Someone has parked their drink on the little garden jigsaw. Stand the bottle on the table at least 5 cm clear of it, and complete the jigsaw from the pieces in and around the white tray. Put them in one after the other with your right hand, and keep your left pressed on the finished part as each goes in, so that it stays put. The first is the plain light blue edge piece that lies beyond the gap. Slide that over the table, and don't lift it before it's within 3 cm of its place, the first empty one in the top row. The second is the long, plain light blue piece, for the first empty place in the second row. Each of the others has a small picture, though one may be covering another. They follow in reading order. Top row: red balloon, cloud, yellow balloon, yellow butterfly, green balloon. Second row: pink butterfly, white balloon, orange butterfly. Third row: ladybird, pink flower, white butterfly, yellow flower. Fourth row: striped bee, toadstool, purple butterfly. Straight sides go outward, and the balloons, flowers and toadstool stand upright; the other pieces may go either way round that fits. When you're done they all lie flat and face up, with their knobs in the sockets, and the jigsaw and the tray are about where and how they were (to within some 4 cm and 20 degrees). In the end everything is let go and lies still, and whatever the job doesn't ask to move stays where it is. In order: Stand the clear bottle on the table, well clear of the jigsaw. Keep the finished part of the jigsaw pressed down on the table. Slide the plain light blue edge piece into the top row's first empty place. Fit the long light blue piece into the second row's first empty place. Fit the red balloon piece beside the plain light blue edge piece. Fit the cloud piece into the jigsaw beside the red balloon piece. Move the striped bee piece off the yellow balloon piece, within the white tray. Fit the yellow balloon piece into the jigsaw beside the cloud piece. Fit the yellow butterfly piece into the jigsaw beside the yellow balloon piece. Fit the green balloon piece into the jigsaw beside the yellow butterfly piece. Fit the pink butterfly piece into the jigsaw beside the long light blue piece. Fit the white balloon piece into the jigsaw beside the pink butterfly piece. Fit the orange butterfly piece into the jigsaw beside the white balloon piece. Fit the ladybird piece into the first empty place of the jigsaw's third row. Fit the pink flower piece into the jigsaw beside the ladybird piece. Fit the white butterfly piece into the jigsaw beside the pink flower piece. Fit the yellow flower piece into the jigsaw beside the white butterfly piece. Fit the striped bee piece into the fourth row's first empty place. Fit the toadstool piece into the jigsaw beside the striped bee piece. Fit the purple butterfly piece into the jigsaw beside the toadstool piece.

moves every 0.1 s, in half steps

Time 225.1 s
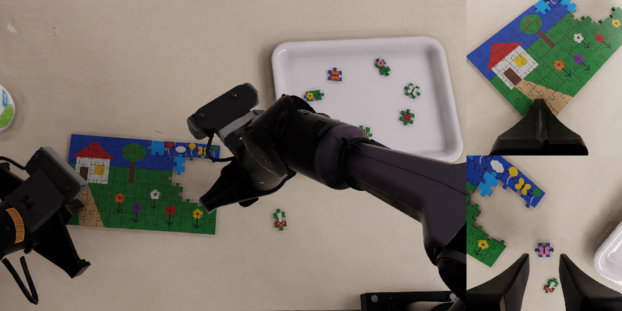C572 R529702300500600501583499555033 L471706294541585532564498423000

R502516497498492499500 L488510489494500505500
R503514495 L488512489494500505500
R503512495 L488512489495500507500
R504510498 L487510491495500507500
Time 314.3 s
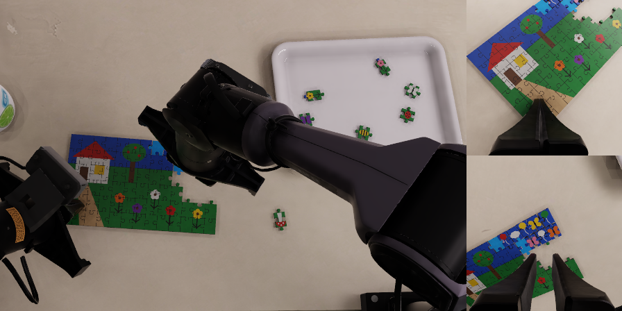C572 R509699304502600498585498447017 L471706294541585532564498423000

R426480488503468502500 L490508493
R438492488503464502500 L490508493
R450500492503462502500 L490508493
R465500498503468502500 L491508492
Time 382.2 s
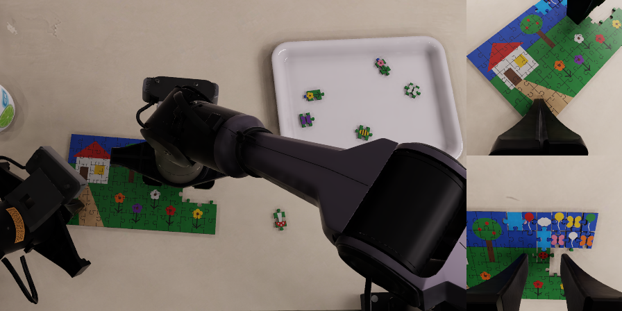C572 R504705303501600500600499493036 L471706294541585532564498423000

R500468500 L490508493
R516454509501494498485 L490508493
R529450518501486498485 L490508493
R553468532501484498492 L490508493
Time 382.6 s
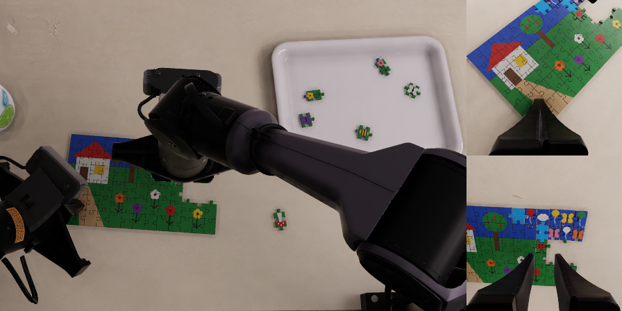C572 R506698304500600500600500497022 L471706294541585532564498423000

R572484543501484498500 L490508493
R584500544499486497500 L490508493
R587506543501486496500 L490508493
R586506545501486496500 L490508493
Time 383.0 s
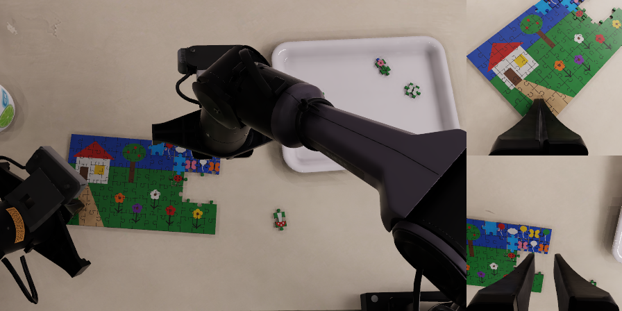C572 R518696310501600498600499505021 L471706294541585532564498423000

R585504546501486498500 L490508493
R559504534501490498500 L490508493
R559504534504490498500 L490508493
R567504537504488498500 L490508493
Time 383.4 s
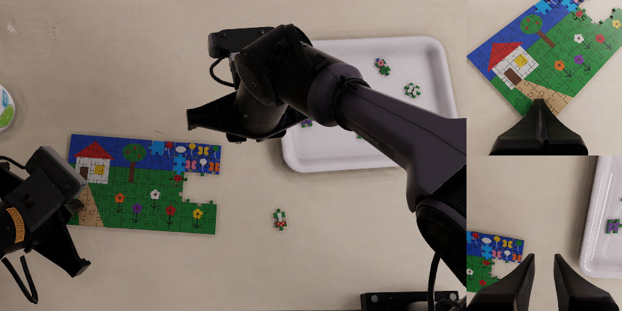C572 R528696316500600498599500511021 L471706294541585532564498423000

R581506544502486497500 L490508493
R560506532502490497500 L490508493
R562504531502490497500 L490508493
R569504533502488497500 L490508493
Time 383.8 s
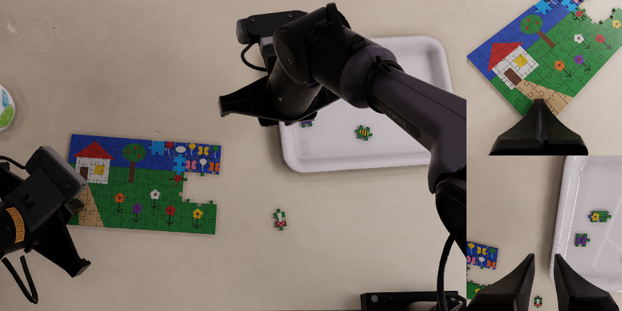C572 R538696321500600499599500517021 L471706294541585532564498423000

R582504543502486497500 L490508493
R562506531501490498500 L490508493
R562506531501488498500 L490508493
R568506535502488497500 L490508493
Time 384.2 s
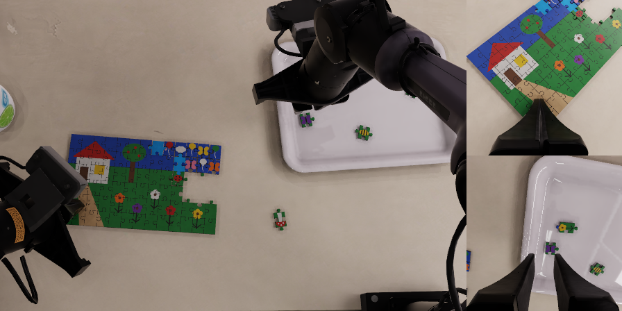C572 R548696326500600499597500523021 L471706294541585532564498423000

R580506543502486497500 L490508493
R558506533501490496500 L490508493
R559508534499490497500 L490508493
R568508535498488496500 L490508493
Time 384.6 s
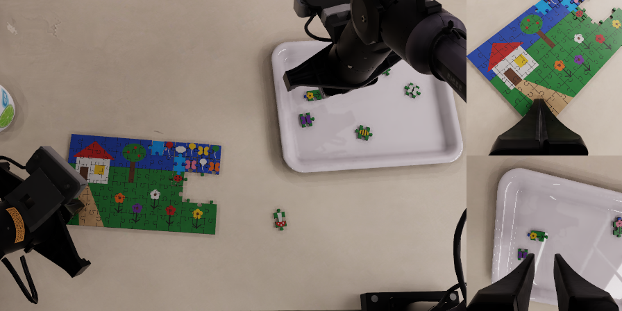C572 R557695333500600501596500528021 L471706294541585532564498423000

R582508543498486496500 L490508493
R561508528498490496500 L490508493
R561510528498490496500 L490508493
R563510529498488496500 L490508493
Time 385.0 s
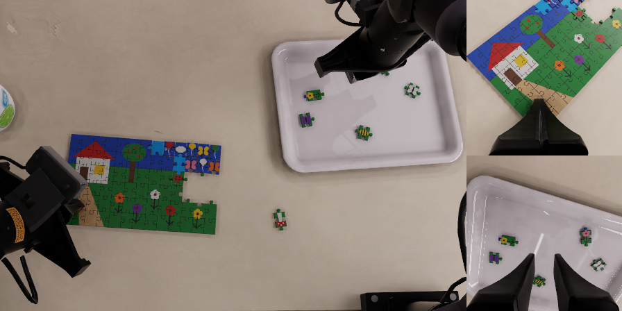C572 R566695338500600501594500534021 L471706294541585532564498423000

R567510530498488496500 L490508493
R562508526497490498500 L490508493
R551514521497490498500 L490508493
R541518514497488498500 L490508493
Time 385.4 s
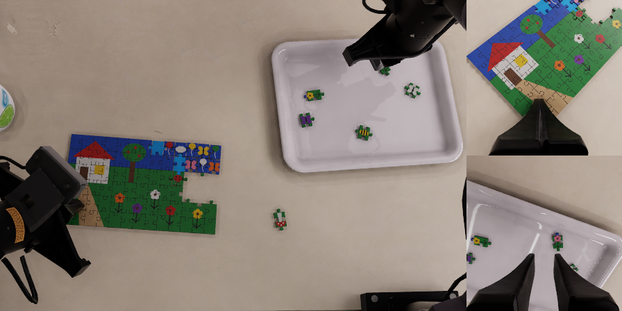C572 R575696343500600501592499540021 L471706294541585532564498423000

R534520511497488498500 L490508493
R529518508497490498500 L490508493
R523514506498494496500 L490508493
R518518503498496496500 L490508493
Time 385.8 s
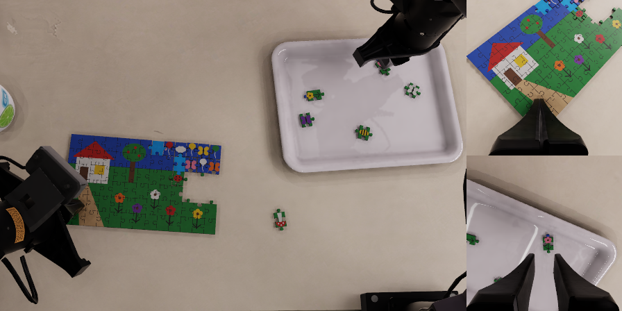C572 R578697344500600501590499545021 L471706294541585532564498423000

R513522502498494496500 L490508493
R512526501497492498500 L490508493
R512528501498492499500 L490508493
R510524502 L490508493
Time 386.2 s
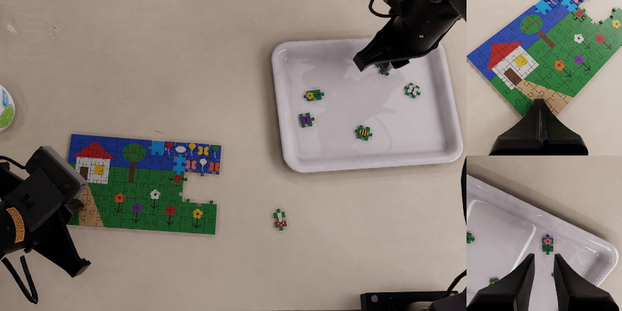C572 R578699344501600500587500548021 L471706294541585532564498423000

R510518502 L490508493
R509516497 L490508493
R509514497 L490508493
R509516497 L490508493
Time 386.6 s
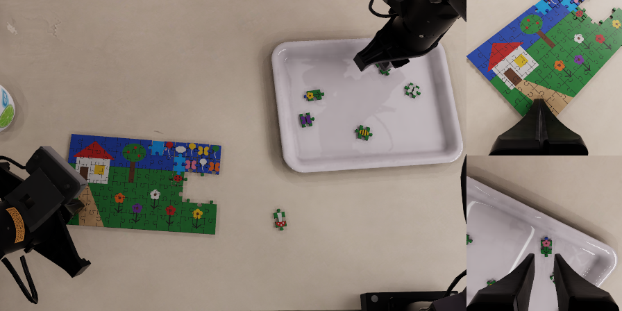C572 R578699345501600501587499549021 L471706294541585532564498423000

R508516496 L490508493
R508512496 L490508493
R505508496 L490508493
R504504498 L490508493
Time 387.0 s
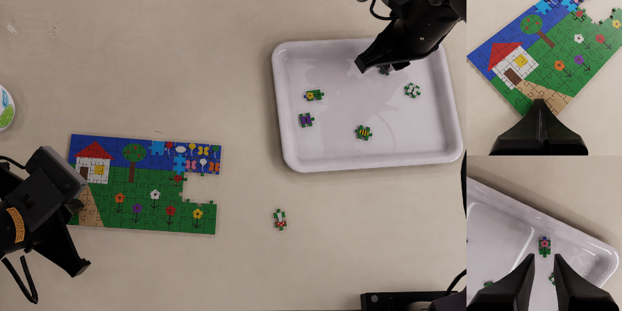C572 R579701344501600500587500548021 L471706294541585532564498423000

L490508493
L490508493
L490508493
L490508493
L490508493
R499508497 L490508493
R499516497 L490508493
R499522497498498499500 L490508493
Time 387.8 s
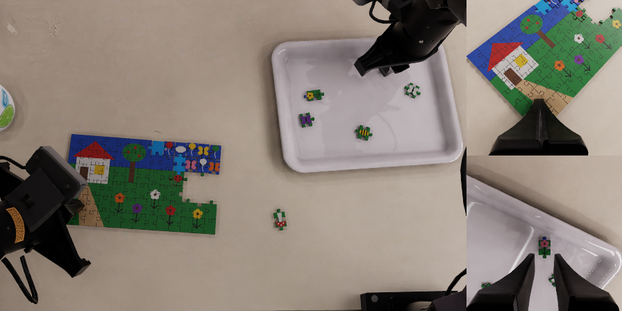C572 R579703344501600499587499549021 L471706294541585532564498423000

R500522500 L490508493
R500516500 L490508493
R499514502 L490508493
R497514501 L490508493
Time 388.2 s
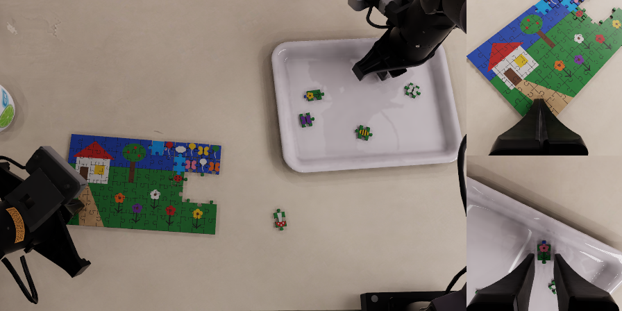C572 R579706344501600499587499549021 L471706294541585532564498423000

R497510501 L490508493
R497510501 L490508493
R497510501 L490508493
R497508501 L490508493
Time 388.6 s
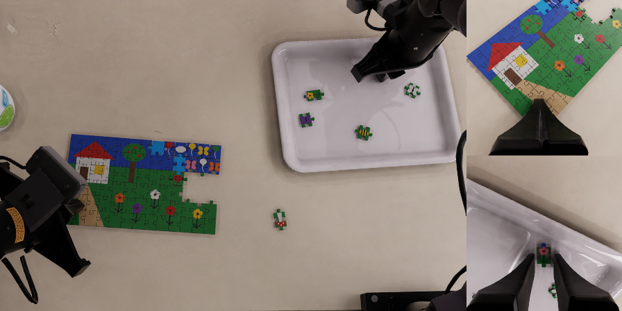C572 R579707344501600499587499549021 L471706294541585532564498423000

R498506499 L490508493
R498506499 L490508493
R497506501 L490508493
R497506501 L490508493
R498506499 L490508493
R498506499 L490508493
R497506501 L490508493
R497504501 L490508493
R497504501 L490508493
R498506499 L490508493
R497506501 L490508493
R497504501 L490508493
R498504499502498501488 L490508493
R498506499502498501488 L490508493
R498506499500500500495 L490508493
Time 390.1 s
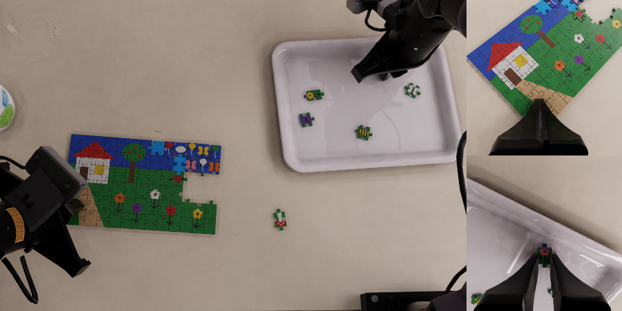C572 R580707344501600500587499550013 L471706294541585532564498423000

R498504499 L490508493
R498504499 L490508493
R498506499 L490508493
R498496499500500500504 L490508493
R498488499 L490508493
R498464499 L490508493
R498440499 L490508493
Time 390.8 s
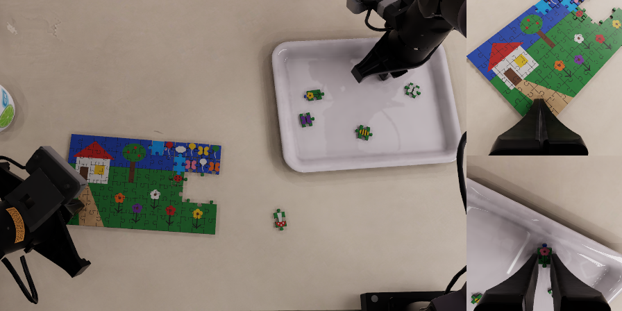C572 R580706344501600499587499550013 L471706294541585532564498423000

R498444499 L490508493
R497454505 L490508493
R497468508 L490508493
R497474508 L490508493
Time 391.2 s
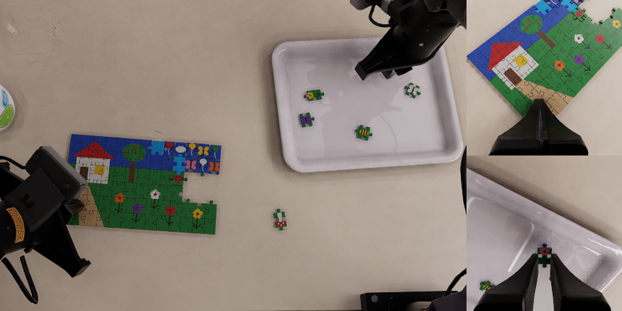C572 R580703343501600498587500550013 L471706294541585532564498423000

R499474509 L490508493
R499474509 L490508493
R500478507 L490508493
R499488504 L490508493
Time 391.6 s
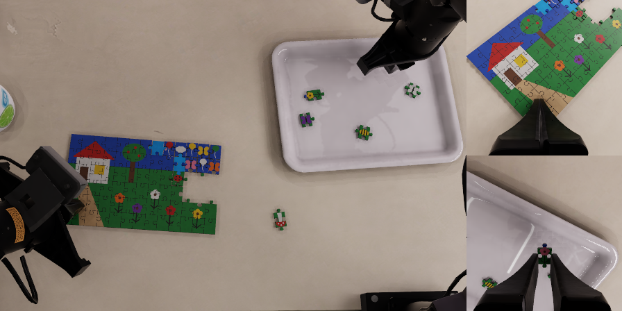C572 R580700344501600500587499550013 L471706294541585532564498423000

R499494502 L490508493
L490508493
L490508493
L490508493
L490508493
R484490491500508500500 L490508493
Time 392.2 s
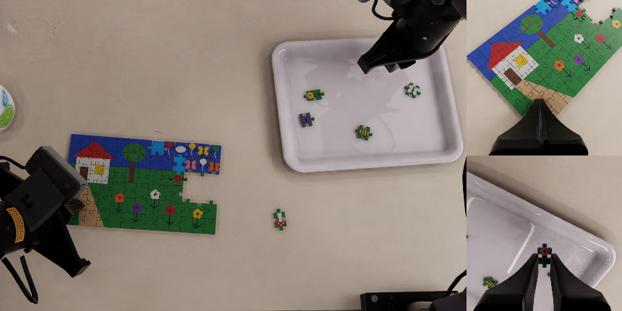C572 R579699344501600500587499550013 L471706294541585532564498423000

R468478483499514502500 L490508493
R447482468499516502500 L490508493
R430496454497516501500 L490508493
R423508446496516502500 L490508493
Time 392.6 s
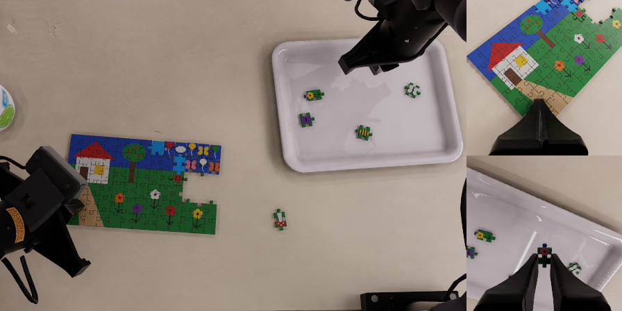C572 R571696340502600500590498543013 L471706294541585532564498423000

R447510461496512502500 L490508493
R448508466499510502500 L490508493
R440506463501512503500 L490508493
R426508456501514503500 L490508493
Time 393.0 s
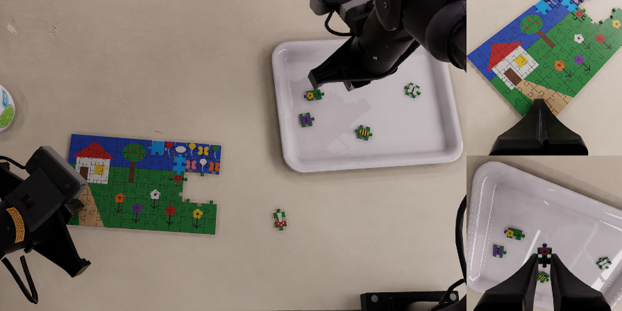C572 R562696334503600500592498539013 L471706294541585532564498423000

R442508465501512503500 L490508493
R442508465501512503500 L490508493
R437508461498514503500 L490508493
R427508454498516503500 L490508493
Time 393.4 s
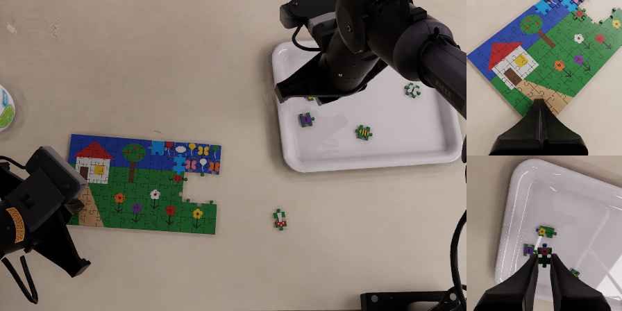C572 R552696328502600500594498534013 L471706294541585532564498423000

R443508463498512503500 L490508493
R444508461499514502500 L490508493
R438506459499514502500 L490508493
R428506453499516502500 L490508493
